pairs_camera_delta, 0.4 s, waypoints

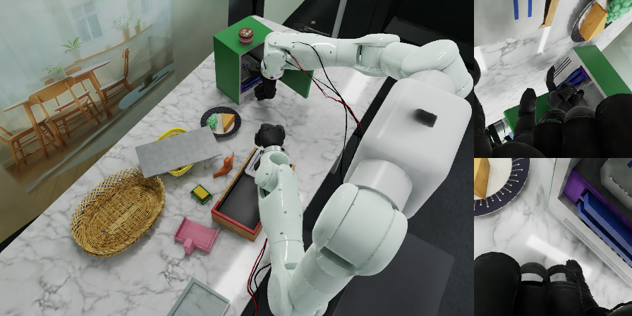R 46 -262 1413, -66 -17 73, -35 -80 -50, 89, tips -38 -86 202, -26 -202 194, -9 -130 105, 7 -131 92, 23 -123 99. L 109 -49 1240, -2 21 98, -12 -97 20, 58, tips -44 109 208, -44 184 193, -21 130 100, -12 126 86, 11 123 92. Camera 1079, 0 -57 -82

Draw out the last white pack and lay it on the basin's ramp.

R: position x=-7 y=-1 z=+8 rotation rx=+0.0 ry=+0.1 rz=+0.5 grip=+2 thumb thumb_x=-2 thumb_y=+2 thumb_z=-1 index index_x=+0 index_y=+0 index_z=+0 | L: position x=-20 y=+38 z=-7 rotation rx=+0.3 ry=+2.3 rz=-0.5 grip=+1 thumb thumb_x=+1 thumb_y=+0 thumb_z=+0 index index_x=+1 index_y=-2 index_z=+0
